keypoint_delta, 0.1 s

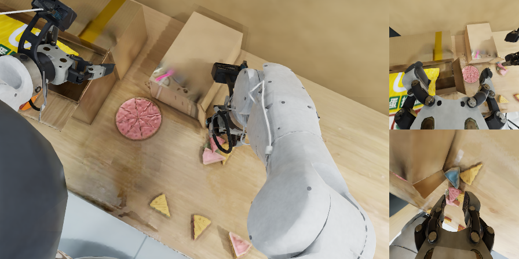R 59 919 359, -26 96 10, 96 26 2, 41. L -207 750 467, 48 56 68, 82 0 -58, 120. Camera 965, 0 93 37, 100 0 0

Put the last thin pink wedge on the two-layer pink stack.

R499508501495498500503501500
